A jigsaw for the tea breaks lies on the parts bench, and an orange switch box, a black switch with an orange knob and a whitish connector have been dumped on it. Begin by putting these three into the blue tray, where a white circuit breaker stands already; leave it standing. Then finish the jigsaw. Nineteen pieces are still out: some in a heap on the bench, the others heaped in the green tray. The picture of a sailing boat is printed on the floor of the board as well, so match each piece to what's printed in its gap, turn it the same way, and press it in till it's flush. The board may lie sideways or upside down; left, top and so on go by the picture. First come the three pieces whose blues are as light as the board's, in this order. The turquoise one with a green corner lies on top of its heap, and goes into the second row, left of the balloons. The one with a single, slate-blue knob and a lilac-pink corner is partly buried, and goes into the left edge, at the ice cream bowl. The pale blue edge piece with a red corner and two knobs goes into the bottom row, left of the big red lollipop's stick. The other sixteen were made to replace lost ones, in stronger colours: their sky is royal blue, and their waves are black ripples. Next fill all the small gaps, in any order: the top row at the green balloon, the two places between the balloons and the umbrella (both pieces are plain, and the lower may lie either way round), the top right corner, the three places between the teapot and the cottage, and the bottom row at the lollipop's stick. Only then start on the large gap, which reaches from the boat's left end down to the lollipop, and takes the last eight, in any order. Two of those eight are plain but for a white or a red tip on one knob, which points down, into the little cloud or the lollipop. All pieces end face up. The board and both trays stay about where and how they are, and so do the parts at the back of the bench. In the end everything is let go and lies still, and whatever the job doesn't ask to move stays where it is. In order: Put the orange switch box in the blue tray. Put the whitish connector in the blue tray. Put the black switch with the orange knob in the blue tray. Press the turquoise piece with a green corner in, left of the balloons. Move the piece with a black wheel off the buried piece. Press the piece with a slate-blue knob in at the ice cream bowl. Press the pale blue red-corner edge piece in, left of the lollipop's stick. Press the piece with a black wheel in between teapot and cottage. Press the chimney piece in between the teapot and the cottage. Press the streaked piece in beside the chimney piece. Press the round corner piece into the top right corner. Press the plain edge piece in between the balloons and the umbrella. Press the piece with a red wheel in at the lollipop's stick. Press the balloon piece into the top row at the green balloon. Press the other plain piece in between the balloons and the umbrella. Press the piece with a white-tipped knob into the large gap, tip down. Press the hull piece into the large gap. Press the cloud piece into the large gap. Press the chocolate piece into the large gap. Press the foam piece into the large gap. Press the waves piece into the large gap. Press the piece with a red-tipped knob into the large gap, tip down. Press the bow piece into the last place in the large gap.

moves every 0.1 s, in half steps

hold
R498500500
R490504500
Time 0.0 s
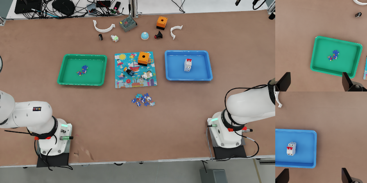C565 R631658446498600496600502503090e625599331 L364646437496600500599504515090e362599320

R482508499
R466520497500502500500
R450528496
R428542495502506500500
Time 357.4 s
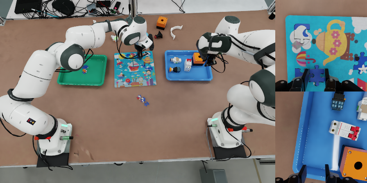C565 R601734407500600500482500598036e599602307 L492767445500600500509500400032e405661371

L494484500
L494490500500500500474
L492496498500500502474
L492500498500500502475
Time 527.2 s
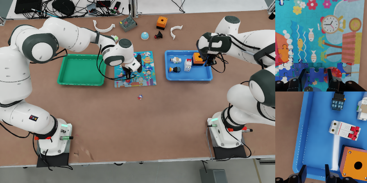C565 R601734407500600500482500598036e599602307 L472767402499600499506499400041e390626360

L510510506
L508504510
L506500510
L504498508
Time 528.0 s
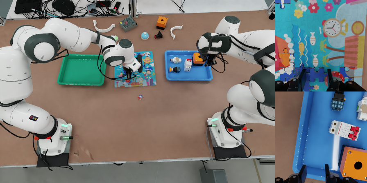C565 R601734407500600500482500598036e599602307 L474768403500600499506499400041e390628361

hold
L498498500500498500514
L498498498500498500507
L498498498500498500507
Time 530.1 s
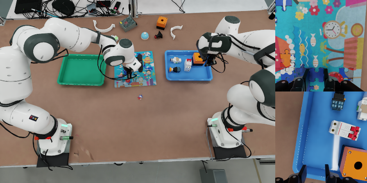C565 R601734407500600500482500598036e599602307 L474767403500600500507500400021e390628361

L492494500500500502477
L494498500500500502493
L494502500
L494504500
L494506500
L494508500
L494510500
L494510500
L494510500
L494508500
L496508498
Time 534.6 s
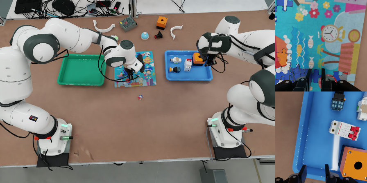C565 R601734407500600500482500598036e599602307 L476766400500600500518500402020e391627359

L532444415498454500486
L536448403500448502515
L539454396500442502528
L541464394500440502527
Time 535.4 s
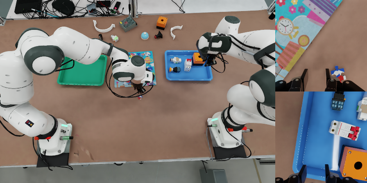C565 R601734407500600500482500598036e599602307 L489765371498600500568501427034e401623348

L531492435502456496500
L526494451500466496500
L520498461500472496500
L515498477498482496500
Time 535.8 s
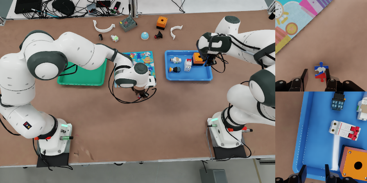C565 R601734407500600500482500598036e599602307 L492767364498600501580502439034e405623344

L515500485498488496500
L512498491496492496500
L512498493496494496500
L514494493496496496500
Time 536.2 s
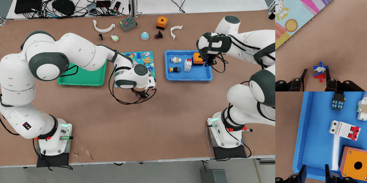C565 R601734407500600500482500598036e599602307 L491768363498600501581502442034e406623344

L516492493498498496500
L516488491
L516488493
L516486493498498496500
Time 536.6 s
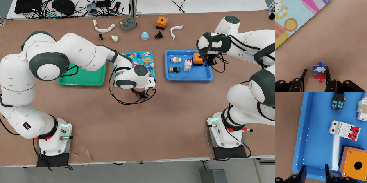C565 R601734407500600500482500598036e599602307 L491769363498600501581502442034e406624344

L516486493498498496500
L514488495
L510488498
L506488502
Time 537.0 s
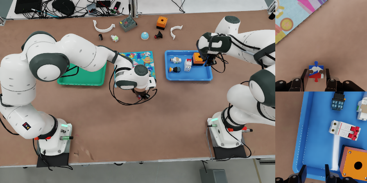C565 R601734407500600500482500598036e599602307 L493768362500600500582500443034e407624344

L502490504
L498492504
L496494502
L496496500
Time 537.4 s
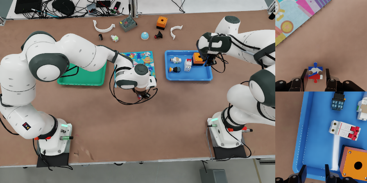C565 R601734407500600500482500598036e599602307 L494767362500600500582500443034e407623343

L494498500
L494500498
L494500498
L494500498
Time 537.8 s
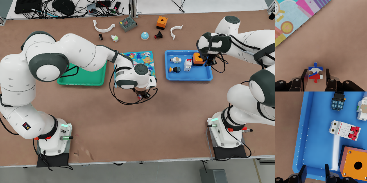C565 R601734407500600500482500598036e599602307 L494767362500600500582500443034e407623343

L494500498
L496500498
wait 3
L498502500
L498502502
L500504504
L500506504
L502508504
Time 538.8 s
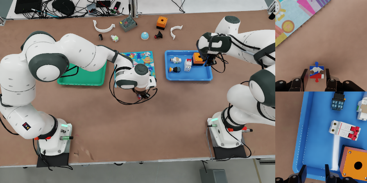C565 R601734407500600500482500598036e599602307 L493767362499600500582501443034e407623343

L502510504
L504510502
L504512500
L504514500
L504514498
L504516500
L504516500
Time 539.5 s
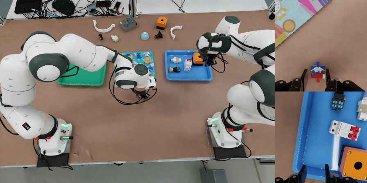C565 R601734407500600500482500598036e599602307 L493768362499600500582501443034e407623343

L504516500
L506514500
L508514500
L508514500
L508514500
L510512500
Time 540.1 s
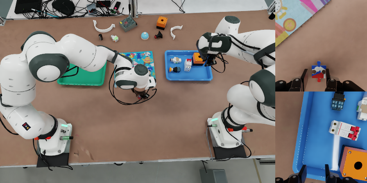C565 R601734407500600500482500598036e599602307 L492768362498600500582501443034e407623343

L510512500
L508510500
L506508502
L506504504
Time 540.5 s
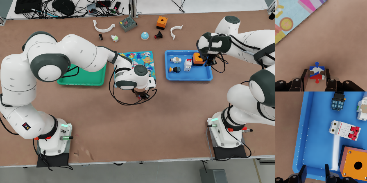C565 R601734407500600500482500598036e599602307 L493769362499600500582500443034e407624344

L506502504
L504502504
L504502504
L504502504
L504502504
L502502504
hold
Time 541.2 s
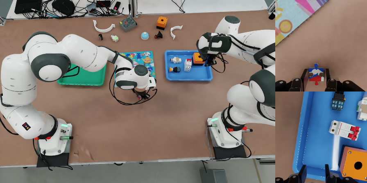C565 R601734407500600500482500598036e599602307 L493769362500600500582500442034e407624344

hold
hold
hold
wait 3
L498504500
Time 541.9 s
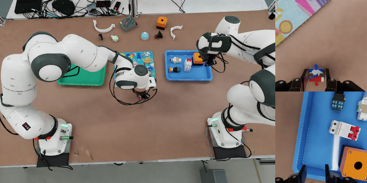C565 R601734407500600500482500598036e599602307 L494769363500600500582500443034e407624344

hold
hold
hold
hold
L498504500
L498504500
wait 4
L498504500
L498504500
L498504500
L498500500
L498498500
L498498500498498500483
L498498500498498500483
L498496500498500500483
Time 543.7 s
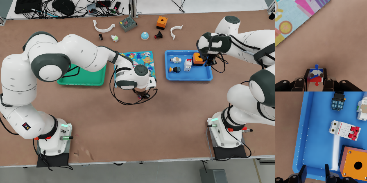C565 R601734407500600500482500598036e599602307 L494769363500600500582500443026e407625344

L496494500498500500491
L494490500498498500491
L494484500498498500491
L494474506498492500490
L492464510498486500490
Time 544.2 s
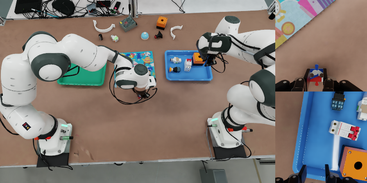C565 R601734407500600500482500598036e599602307 L493769364500600500583500445026e407624344

L489454520498474500490
L485446527498462500490
L480440539498446500490
L474436549498436500490
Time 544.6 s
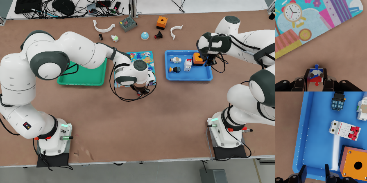C565 R601734407500600500482500598036e599602307 L492767370500600501593500462026e406624345

L467438563498420500490
L463440572498410500490
L460448582498398500490
L458454588498390498490
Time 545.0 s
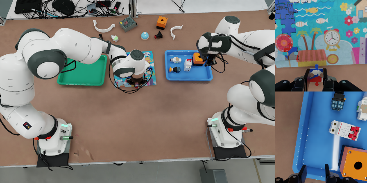C565 R601734407500600500482500598036e599602307 L487763384499600501600501508026e403622345

L460462592498384498490
L462466594496380498490
L466472593496380496490
L472480591496382496490
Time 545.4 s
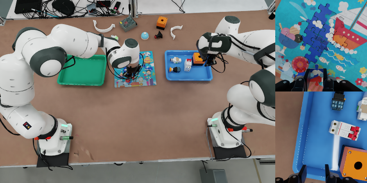C565 R601734407500600500482500598036e599602307 L479761401498600502576500565026e402623347

L478490585496388496490
L485500579496394496490
L493506572496404496490
L497506564496412494490
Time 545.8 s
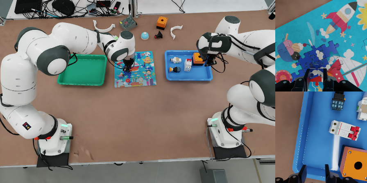C565 R601734407500600500482500598036e599602307 L472763415498600502532499595026e403626350

L504504552496428494490
L506502542496438494490
L511496528496454494490
L513492519496464494490
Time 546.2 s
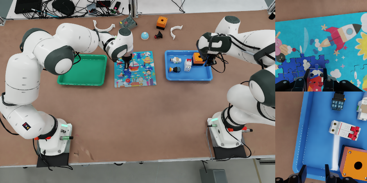C565 R601734407500600500482500598036e599602307 L470767423498600502502498600026e405630353

L516488507496476494490
L518484501496484496490
L518480495496492496490
L518480493496494496490
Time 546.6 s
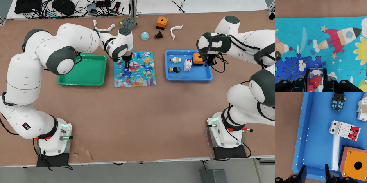C565 R601734407500600500482500598036e599602307 L470768425497600502495498600026e406631354

L518480493496496494490
L516480493496496494490
L514480493496498496490
L508484492
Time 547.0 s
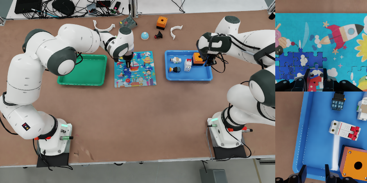C565 R601734407500600500482500598036e599602307 L472767424499600501493499600026e406631353

L502486494
L498490496
L494492498
L494494498
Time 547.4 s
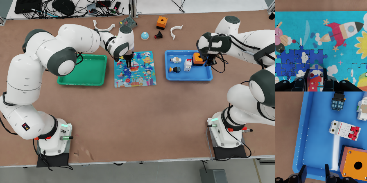C565 R601734407500600500482500598036e599602307 L473766424499600500494500600026e406631353

L494496496
L496498496
L496500496
L496502496
L496502496
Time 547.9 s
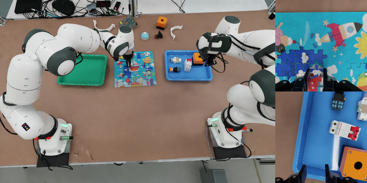C565 R601734407500600500482500598036e599602307 L472765424499600500494500600026e406631352

L496500496
hold
hold
hold
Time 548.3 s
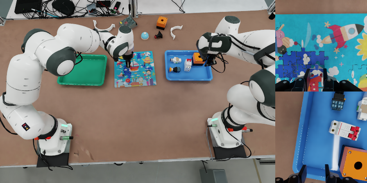C565 R601734407500600500482500598036e599602307 L472765423499600500494500600026e406630352

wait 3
L502502502
L502502502
L504502502
L504502500
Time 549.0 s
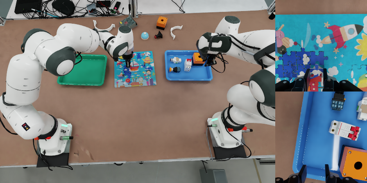C565 R601734407500600500482500598036e599602307 L472765424499600500494500600026e406630352

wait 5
L498506502
L498508502
L498510500
L498512500500498500490
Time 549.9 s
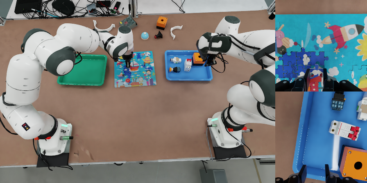C565 R601734407500600500482500598036e599602307 L471765423500600500494500600026e406630352

L500514500
L500514502
L502512502
L502512502
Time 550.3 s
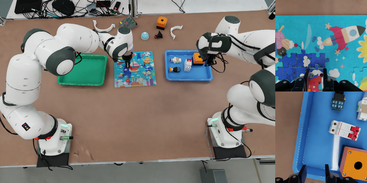C565 R601734407500600500482500598036e599602307 L471766423500600500493500600026e406630352

L504512504
L504512504
L504510504
L504510504
L506510504
L506506504
L506504504
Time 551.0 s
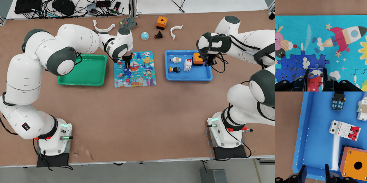C565 R601734407500600500482500598036e599602307 L471768423499600500493500600026e406631353

L506500504
L506498504
L506498502
hold
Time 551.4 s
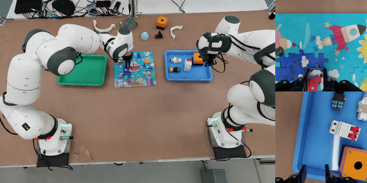C565 R601734407500600500482500598036e599602307 L471768424500600500493500600026e406631353

hold
hold
hold
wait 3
L498498498500500500514
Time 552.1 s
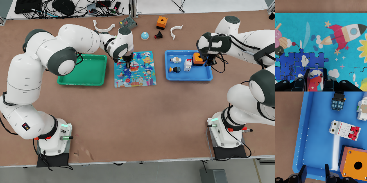C565 R601734407500600500482500598036e599602307 L472768424500600500493500600026e406631353

L498498500500500500507
L498498500500500500507
hold
hold
